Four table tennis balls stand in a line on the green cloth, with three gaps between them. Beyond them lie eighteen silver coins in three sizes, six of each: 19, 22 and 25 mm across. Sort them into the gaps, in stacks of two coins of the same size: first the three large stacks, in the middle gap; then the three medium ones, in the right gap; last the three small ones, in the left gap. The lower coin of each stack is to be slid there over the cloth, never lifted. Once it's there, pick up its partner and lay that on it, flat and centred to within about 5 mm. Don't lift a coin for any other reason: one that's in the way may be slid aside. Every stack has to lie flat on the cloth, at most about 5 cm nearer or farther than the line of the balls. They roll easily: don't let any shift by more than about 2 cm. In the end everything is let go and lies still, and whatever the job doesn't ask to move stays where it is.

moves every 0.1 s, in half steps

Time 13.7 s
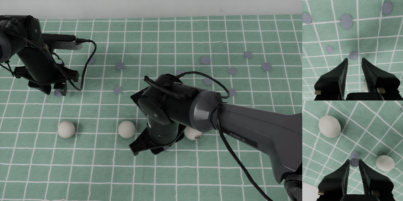C562 R498666311499600505587498548025 L435667344508600503598493484034

R493490507 L500492508
R494490506 L500494503
R496490504 L499496501
R496492504
R497492503
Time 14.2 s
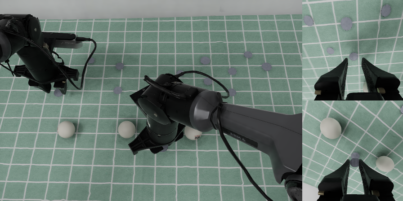C562 R497666312499600506587498548025 L435666345508600504598493484034

R497494503
R499496501
hold
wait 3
R500512503 L499510501
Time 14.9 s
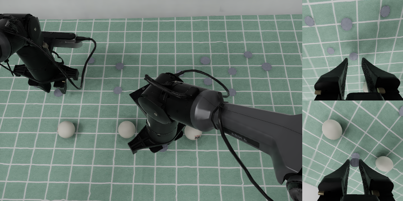C562 R497665312498600507587499548025 L435666345508600504598493484034

R501524504 L497520503
R501534504 L497528503
R506544500 L497536497
R509544494497500494490 L499538493
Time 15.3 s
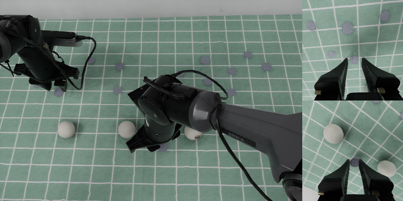C562 R495666313495599509587500549025 L435667347508599507598493483034

R511540492496500493490 L497536489494498500500
R511530492496500496490 L499528487493498498500
R511524492496500496490 L499522487493500498500
R511522492496500496490 L500520486492500500500
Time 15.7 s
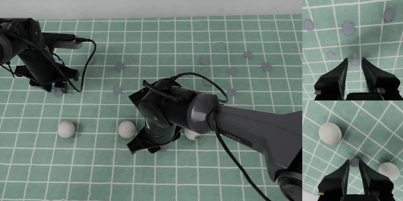C562 R496669314496599509588499548025 L434669347508599507598493483034

R510520490496500496490 L502520487493500498500
R510520490494500494490 L502518487493498498500
R510520490494500494490 L502514487
R509516492496500496490 L502510490
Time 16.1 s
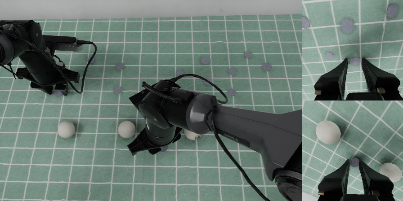C562 R496671313497600508587499548025 L434671346508600505598493483034

R507510493 L500506494
R504504496 L500504494
L500504494
L500504494
L501504496
L501504496
L500504497
L500504497
L500504497
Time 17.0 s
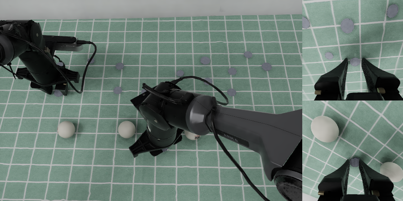C562 R497671312498600507587498548025 L434671346508599505598493484034

R501500501 L500502497499500501485
R506502503 L500504497499500501485
R504502501500500500514 L501504499500500500493
R503502503500500500512 L503502497500502500495
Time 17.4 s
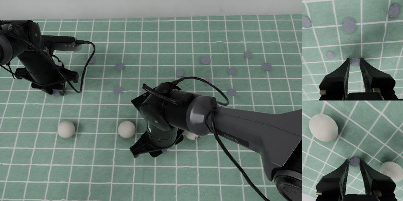C562 R497672312498600507587498548032 L434671346508599505598493484025

R501500504500500500506 L503502497499502501495
R501500504 L503504497499502501495
R501498504 L503504497499500501505
R501498504 L503502497
R500498506 L503502497
R500498503 L503504497
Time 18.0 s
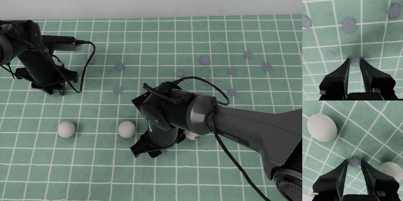C562 R498672312498600507588498548035 L434671346508599505598493484025

L503504497
L503502497
L503502497
L503504497
L503504497
L503502497
R499484501 L510500496500502500500
R500472503 L517498495499504501500
R508452509501502501500 L540498492499508501500
R517438514501504501500 L560498490500512500500
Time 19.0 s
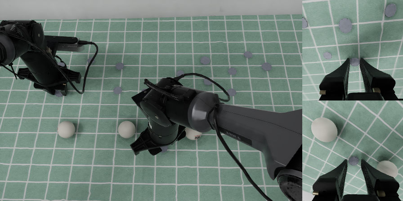C562 R498669313498600507588498548035 L436671346508600505598493482025

R529430524503508503500 L571496487500514500500
R539430532503510503500 L571498487500512500500
R536448526503508503500 L558504488500510500500
R542456529503510503504 L553500488501508501500
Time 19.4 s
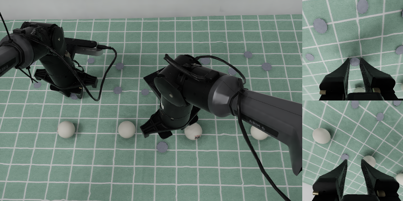C562 R504660319498600509590498544036 L446671343509600504597493476025

R548458535503512503500 L551502487501508501500
R556458540503512503500 L554506484500508500500
R560458545503514503500 L554508481500510500500
R562460546503514503500 L555512480500512500500
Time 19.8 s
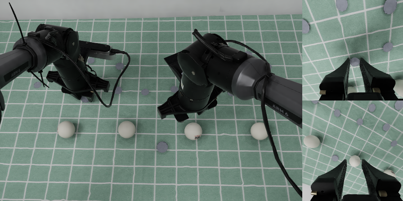C562 R514654326498599510593498537039 L453671341509600504596493471025

R560464545503514503500 L557516478500512500500
R562470546503514503500 L560518478500512500500
R563476548501514501500 L561520477499510501500
R562478546501514501500 L571514473500512500500
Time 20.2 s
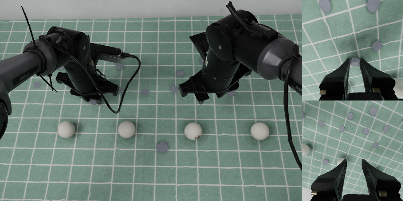C562 R526650335499599511596498528039 L459671339509600504594493467024

R563486548501514501500 L578510471500512500500
R564496549500514500500 L573516471499512501500
R562502546499514501500 L584514472500514500500
R562506546499514501500 L588512470500516500500
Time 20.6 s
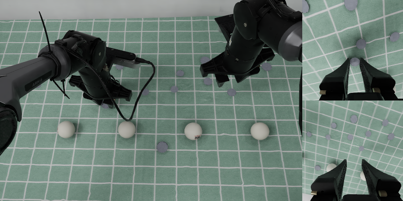C562 R537649344499599512598498520039 L466671337509599504593493463024

R564508546499514501500 L595506469499516501500
R560508545499514501500 L594502470499516501500
R562510546497514500500 L575506471499514501500
R563510548497514500500 L558510477499510501500
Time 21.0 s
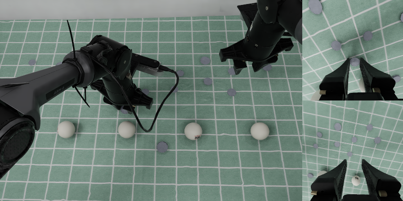C562 R549651352500599512599498512039 L478671333510599503589493456024

R560514545497514500500 L555512480499510501500
R560520545497514500500 L561510474499510501500
R562526546497514500500 L564512468499512501500
R548526535499512501500 L556510471499510501500
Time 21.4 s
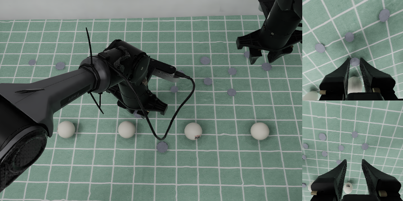C562 R558654360502599511600498504039 L486671330510599503587493452024

R541530530497510503500 L553504465500510503500
R534530526497508503500 L550510463499510501500
R528528523499506501500 L546504461499510501500
R520526517 L539508465499510501500
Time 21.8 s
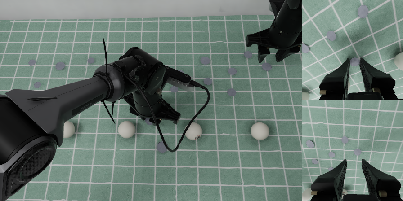C562 R566660365502600509600498498039 L493671325510599503584493447024

R513524513499504501500 L532510467499508501500
R508520511 L526514469500506503500
R505518511 L522512473
R504516510 L517516472497504503500
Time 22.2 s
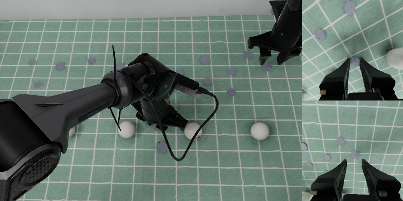C562 R568664365502600507600498497039 L496671322510599502583493445024

R503514511 L513514476497506503500
R501514510 L513510476499506504500
R500516508 L513508473499506504500
R498516507503502500500 L513506473497506503500
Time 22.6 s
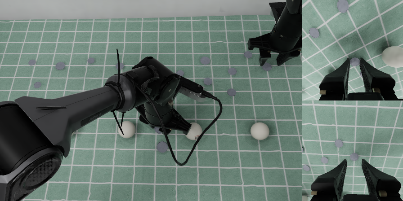C562 R569666366502600508600498497039 L498671320510599502582493444024

R499512504 L509506480
R499512501 L504506485
R499512499 L504504487
R497514497 L504504487
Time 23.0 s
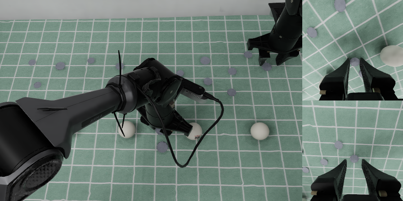C562 R569667367502600509600498497039 L499671319510599502582493443024

R500500500500500500500 L500500500500500500500
R500500500
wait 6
R500510500
R500518497
R500526497
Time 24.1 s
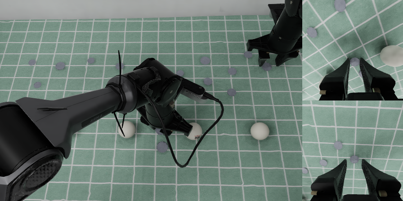C562 R569668367502600509600499497039 L499671319510599502582493443024

R500532497
R500530497
R500524497
R501516499
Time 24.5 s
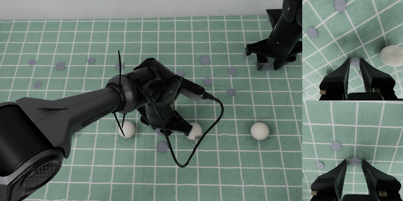C562 R569672367502600509600499497039 L499671319510599502582493443024

R501510499
R501508499
R501508499
R501506499
R500508497
R501508499
R501506499
R500506497499500501479 L500500500500500500514
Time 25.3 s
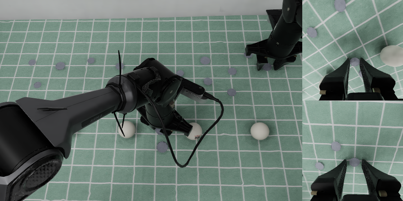C562 R569672367502600509600499497039 L499671319510599502582493443024

R500506497499500501479 L500500500500500500510
R501506496497500500490
R501506496497500500493
R501506496497500500493
R501506496497500500493
R501492496 L500486500
R501478496 L500474500
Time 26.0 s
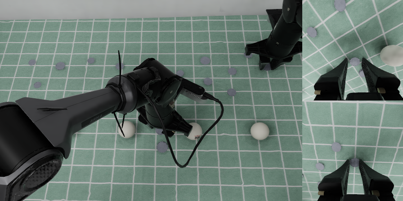C562 R569672367501600510600499497025 L499671319510600502582493443035

R482458484497496500490 L479456515501496501500
R461440474499492501490 L457438533503492500500
R417430455501484501504 L424428568506484497500
R379428439504476501500 L394426597509476494500
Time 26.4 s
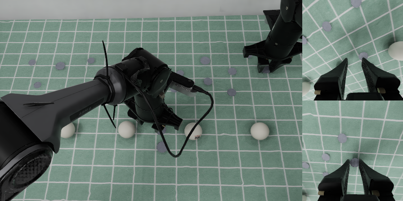C562 R563668361501600506600499502025 L490666322507600499585494448035

R353440426506472500490 L375436613511474495500
R344450420506472500490 L368446614511472495500
R346460421507472502504 L368454614511474495500
R348464424507472502500 L367458615511474495500
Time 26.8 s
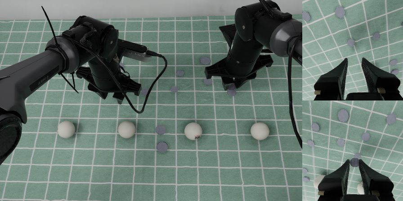C562 R541664348500600505599499517025 L471662336507600501592494461035

R351470424508472503490 L367466615511474495500
R351474421508472503490 L365478614509474497500
R357480424508474503504 L370488607507474499500
R364484429508476503500 L375492601507476499500
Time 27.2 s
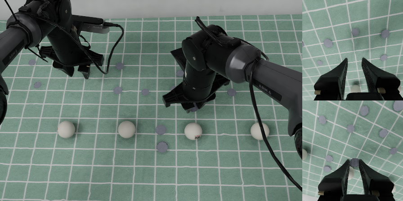C562 R513663332499600505594499535025 L447662355508600505597494477035

R385488442508480503490 L396498585509480497500
R405494453507484502490 L414502572509484497500
R432500474506490503504 L444502552507490499500
R453502489506494503500 L467500535507494499500
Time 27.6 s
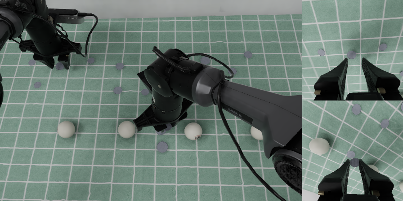C562 R500665323499600505590498543025 L434667363508600505599493485035

R470494501507496504490 L484490524507498499500
R479486507507498504490 L490480521508498500500
R483480508507500504504 L493474521510498499500
R484480507507500504500 L493472521510498499500
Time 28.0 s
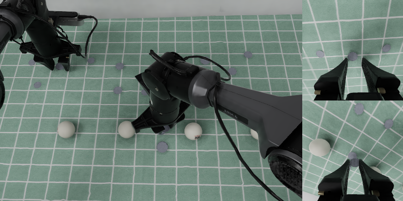C562 R499667323499600505590499544025 L434669363508600504599493486035

R484480507507498504490 L493472521510500499500
R484480507507498504490 L493472521510498499500
R486482505506498503504 L493476518508498500500
R490484504 L494482511506500500500
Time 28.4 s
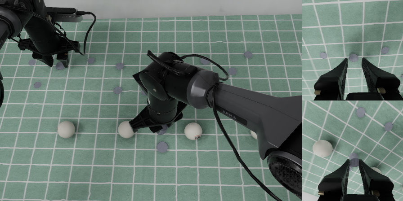C562 R498666323498600507590498544025 L433667366508599507599493486035

R494488503503500503490 L497488506
R499492501 L500490503
R500494500500500500504 L500492503
L501496501
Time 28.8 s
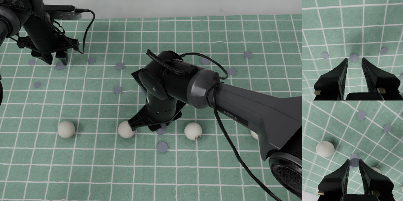C562 R497665324497600508590499544025 L433666366508599508599493486035

R500498500500500500490
hold
R501500499499500499504
R501514496 L499510496
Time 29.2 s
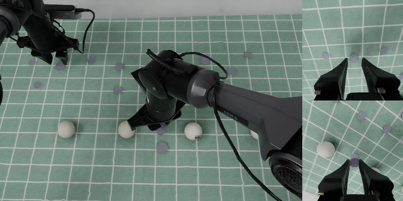C562 R497664324497600508590499544025 L433666366508599508599493486035

R499526496500500500490 L499520496
R499536496 L499528493
R500546494499500499504 L499534496
R503546494 L500530497
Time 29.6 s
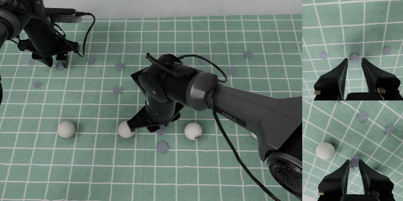C562 R496667324496599509590499544025 L433668365508599508599493486035

R504542493497500497490 L500526497
R506532494 L500522497
R504524496497500497504 L500520497
R504520496 L501518496
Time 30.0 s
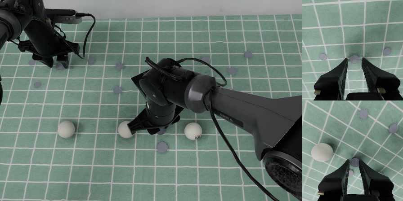C562 R496669324496599509590499544025 L433669366508599509599493486035

R506520494497500497490 L501518496
R504518496 L501518496
R504518496497500497504 L500516497
R504516496 L500512497
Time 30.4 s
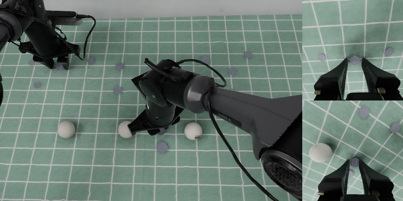C562 R496670323497600509590499544025 L433671365508599508599493486035

R504512496499500499490 L500508497
R501506499 L500504497
R500502500500500500504 L501504499
L501504499
